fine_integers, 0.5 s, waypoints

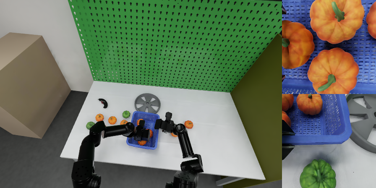R 540 -159 104, 37 36 -86, -6 -91 -41, 15. L 412 -21 50, -2 -13 -99, -6 -99 13, 94. Camera -78 -29 1280, 64 4 -76, 10 -99 3
54030,-15855,10406,-26888,1915,-4937,1527,41239,-2134,5025,30056,-996,-244,9360

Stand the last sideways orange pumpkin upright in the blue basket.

54018,-15864,10398,-26887,1918,-4933,0,41392,4100,13678,29943,1888,-9,9326
